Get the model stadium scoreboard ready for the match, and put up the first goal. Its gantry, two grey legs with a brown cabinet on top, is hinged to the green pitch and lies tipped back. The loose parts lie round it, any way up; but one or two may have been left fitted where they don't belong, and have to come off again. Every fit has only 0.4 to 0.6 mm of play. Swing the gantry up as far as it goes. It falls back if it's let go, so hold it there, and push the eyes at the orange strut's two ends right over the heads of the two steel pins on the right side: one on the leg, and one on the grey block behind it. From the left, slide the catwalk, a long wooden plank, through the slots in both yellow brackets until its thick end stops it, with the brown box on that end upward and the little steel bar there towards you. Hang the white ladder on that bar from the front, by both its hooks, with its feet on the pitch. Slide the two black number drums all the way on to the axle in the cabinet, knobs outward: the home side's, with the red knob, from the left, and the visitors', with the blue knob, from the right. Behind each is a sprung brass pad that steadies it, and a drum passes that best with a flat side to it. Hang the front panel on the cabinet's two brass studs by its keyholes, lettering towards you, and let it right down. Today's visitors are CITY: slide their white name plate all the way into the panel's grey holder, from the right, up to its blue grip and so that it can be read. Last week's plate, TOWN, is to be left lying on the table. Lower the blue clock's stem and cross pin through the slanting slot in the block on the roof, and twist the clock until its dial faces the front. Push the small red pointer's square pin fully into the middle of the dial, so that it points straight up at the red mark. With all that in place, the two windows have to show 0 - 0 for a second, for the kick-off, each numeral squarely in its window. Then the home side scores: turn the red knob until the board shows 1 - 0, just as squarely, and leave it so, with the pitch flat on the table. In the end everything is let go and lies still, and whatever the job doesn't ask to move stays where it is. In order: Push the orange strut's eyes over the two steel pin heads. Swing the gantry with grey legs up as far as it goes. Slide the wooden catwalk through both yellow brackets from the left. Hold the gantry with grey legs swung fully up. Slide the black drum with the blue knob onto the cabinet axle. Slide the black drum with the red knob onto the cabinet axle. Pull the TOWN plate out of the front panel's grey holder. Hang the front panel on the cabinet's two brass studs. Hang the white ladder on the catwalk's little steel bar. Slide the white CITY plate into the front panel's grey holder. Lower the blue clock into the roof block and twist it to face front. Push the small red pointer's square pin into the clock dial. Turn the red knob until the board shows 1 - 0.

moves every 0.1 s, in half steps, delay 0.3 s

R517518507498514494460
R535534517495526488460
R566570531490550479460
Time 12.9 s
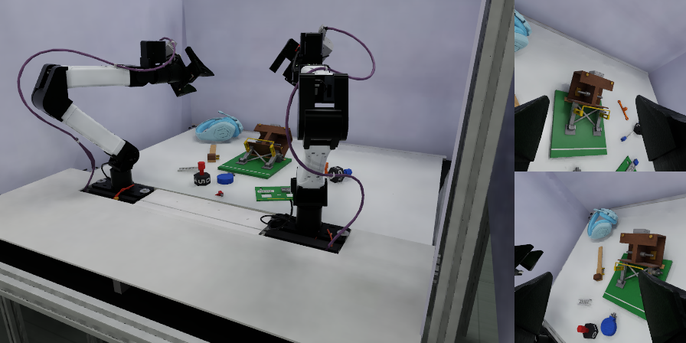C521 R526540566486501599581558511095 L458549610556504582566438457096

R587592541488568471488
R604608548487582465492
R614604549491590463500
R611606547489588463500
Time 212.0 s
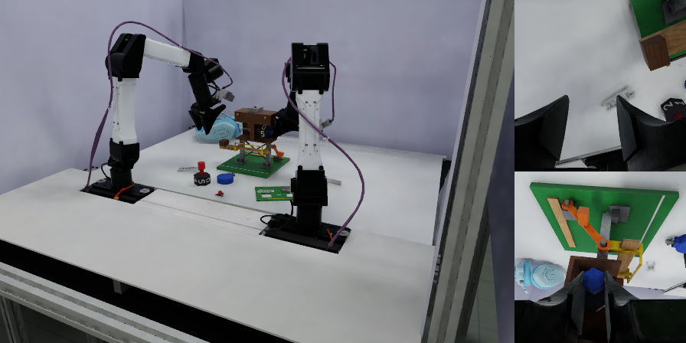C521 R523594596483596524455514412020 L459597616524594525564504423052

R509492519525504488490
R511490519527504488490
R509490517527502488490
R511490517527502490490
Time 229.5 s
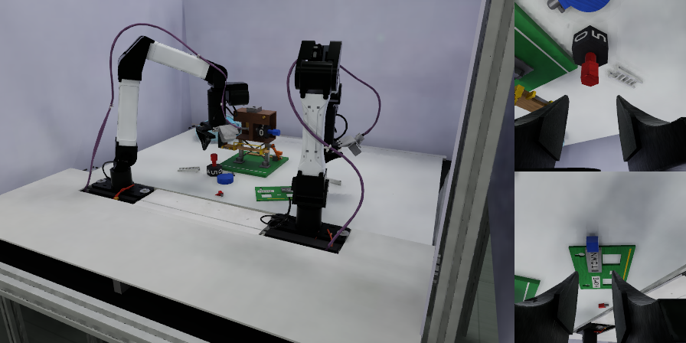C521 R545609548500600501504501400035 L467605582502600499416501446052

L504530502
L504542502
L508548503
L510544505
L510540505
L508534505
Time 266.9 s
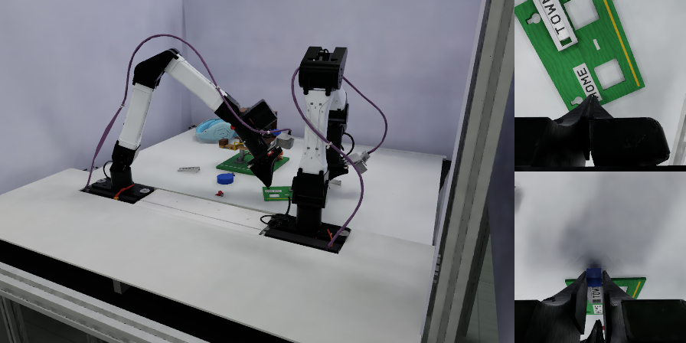C521 R550623549499600500504500400015 L516620543560577478466500406000

L502496500
L502496500
L502496500
L502496500
L502496500
L502496500
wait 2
L502508506
L503518510
L503524510
L499532508
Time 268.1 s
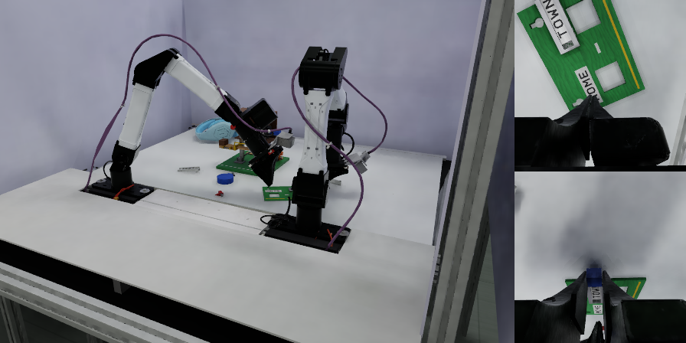C521 R550623549499600500504500400015 L517619543561576478466500406000

L496538506
L490544505500500506500
L488544505499500508500
L484544505499500508500
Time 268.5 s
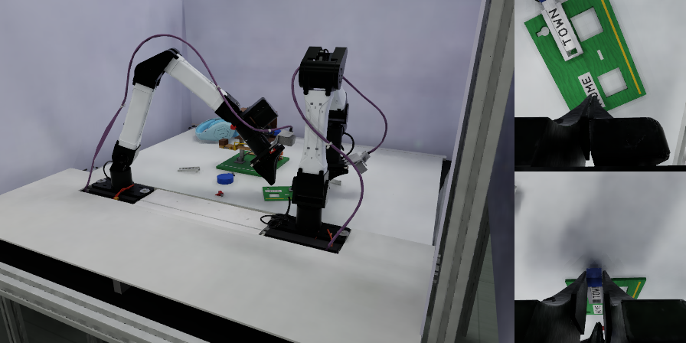C521 R550623549499600500504500400015 L519618543564574478466502406000

L482544505499500510500
L480544504499500510500
R504500500 L478542504499500510500
R508500501 L478540504499500510500
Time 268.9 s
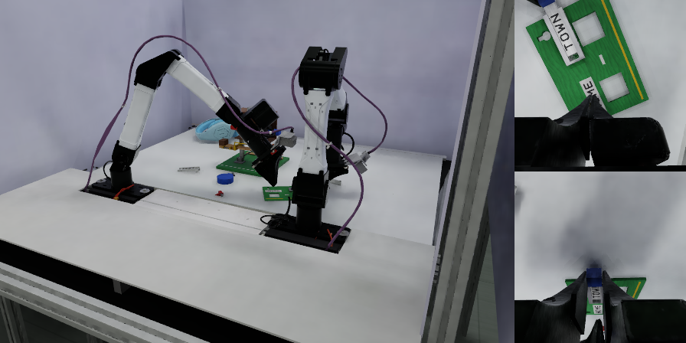C521 R550623549499600500504500400015 L520619543565573478466502406000

R514500501 L478540504499500510500
R518500501 L478540504501500510500
R526500500 L480536504499500510500
R529500494 L486524505499500508500
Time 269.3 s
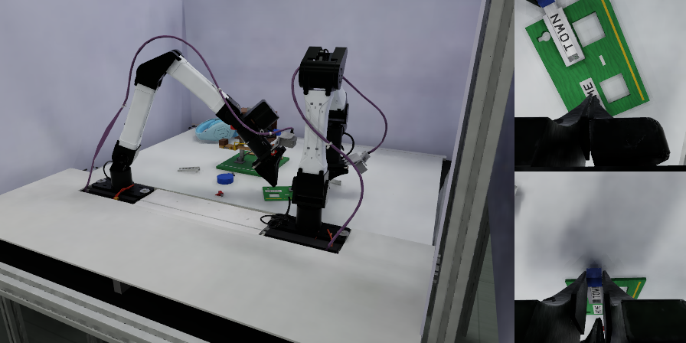C521 R550623549499600500504501400015 L520619543565573478466502406000

R525502488494500504490 L494508504
R525502486492498505490 L494510504
R525502484492498505490 L492510501
R525502484492496505490 L490510501
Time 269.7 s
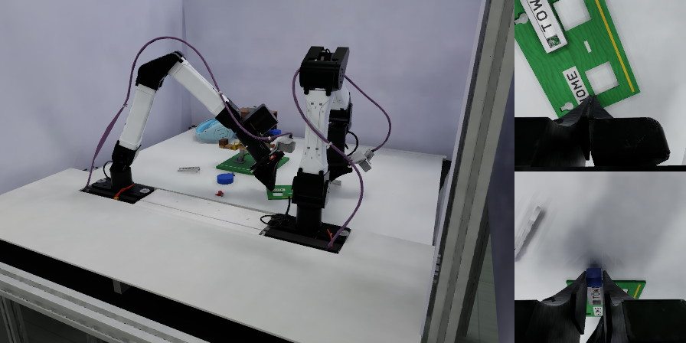C521 R555623551501600504502504400015 L519623543563574478466501406000

R526502480492496505490 L490510499
R526502480492496505490 L488508499
R524502480490496505490 L490506499
R520502479489496507490 L496500498
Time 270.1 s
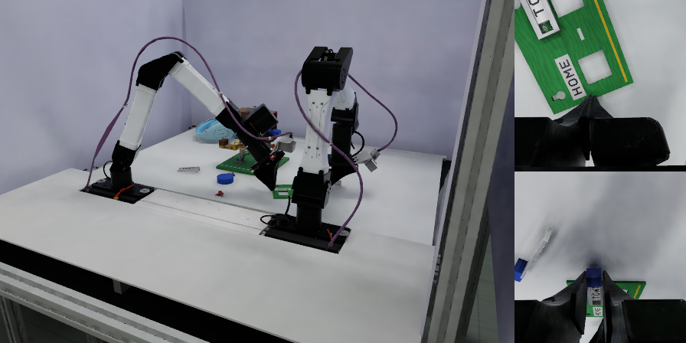C521 R559623552502600505502505400015 L519623544564574478466501406000

R516502479489494509490 L496500498
R514502477489494509490 L496500498
R504502474489494509490 L496500500
R494502473489494511490 L496500500
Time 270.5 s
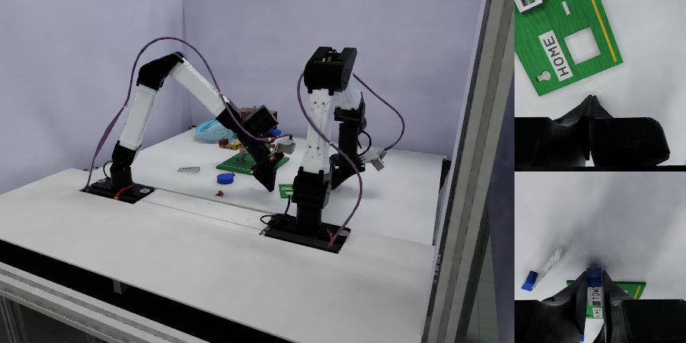C521 R565623553504600505501505400015 L518624544562575478466501406000

R486504473489496511490 L496500498
R486502473489496511490 L496500500
R484502473489496511490
R484502473489496511490 L496500500
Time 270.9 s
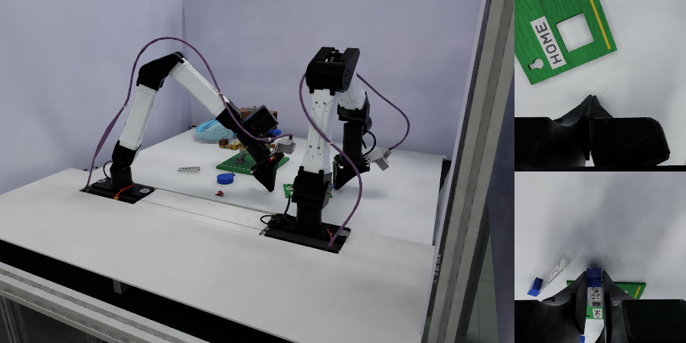C521 R568623553504600506501505400015 L518624544562575478466501406000

R484502475489496511490 L496500498
R482502474489496511490
R482502476489498509490
R482502478491498509490
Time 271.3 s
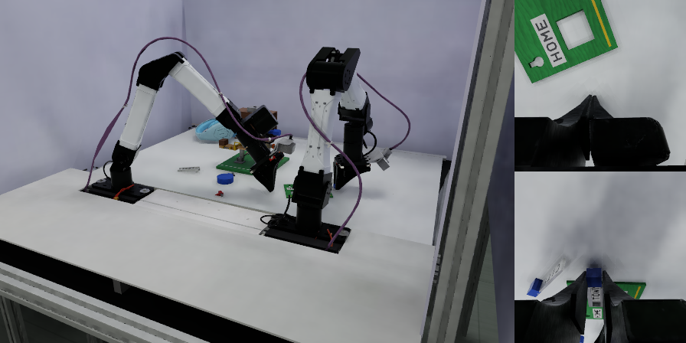C521 R569623553504600505502505400015 L518624544562575478466501406000

R483502481491500507490
R485502487494500506490
R489500493
R492500497
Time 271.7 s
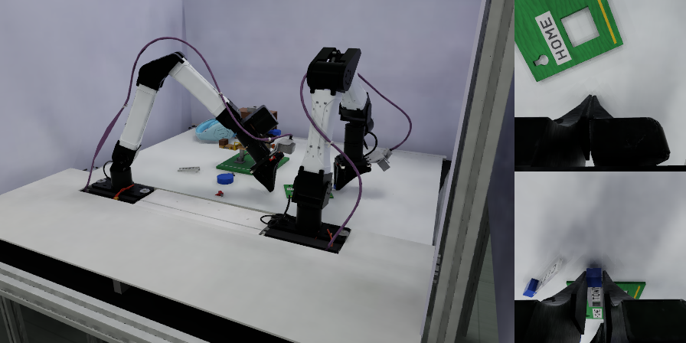C521 R568623552502600503503503400015 L518624544562575478466501406000

R494500502
R498500506
R498500506
R500500506
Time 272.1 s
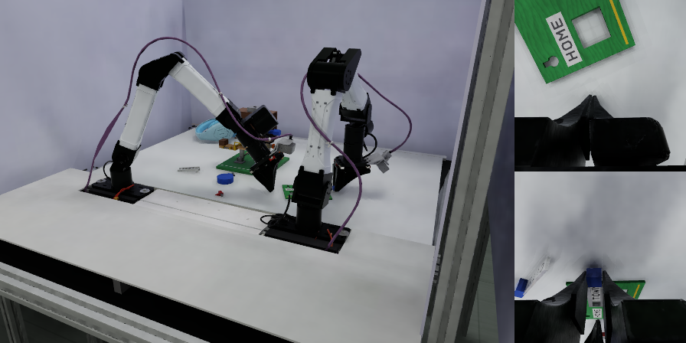C521 R567623549500600500504500400015 L518624544562575478466500406000

R500500506
R500500506
R500500506
R500500506
R500498506
R500500506
R500496504504502500505 L502486502500500500505
R502494502 L502472502
R502494502 L520464502
R502496502 L542458501
R502496502 L576456498501500490500
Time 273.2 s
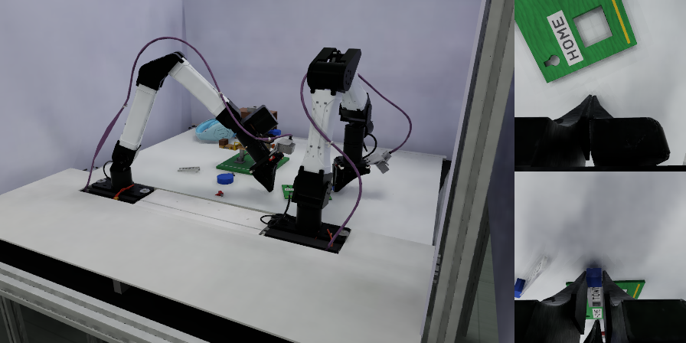C521 R567623549499600499503499400015 L517624544561576478466500406000

R502496502 L607458494501502484500
R502496502 L601478496501502484500
R502496502 L584492499501500486500
R502496502 L558502499501500486500
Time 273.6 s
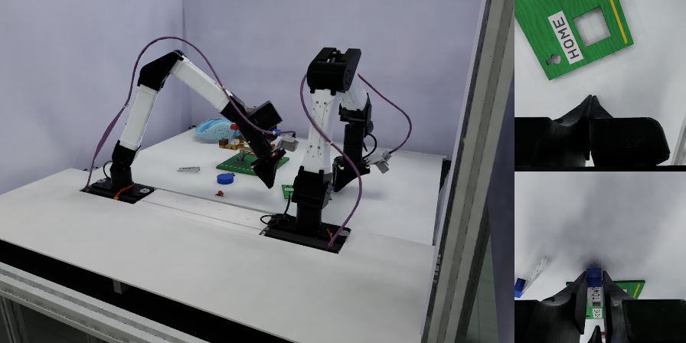C521 R567623549500600499503499400015 L519621544557579478466498406000

R502496502 L550502498501500484500
R502496500 L548498498502500480500
L548496498502500480500
L548498498502500480500
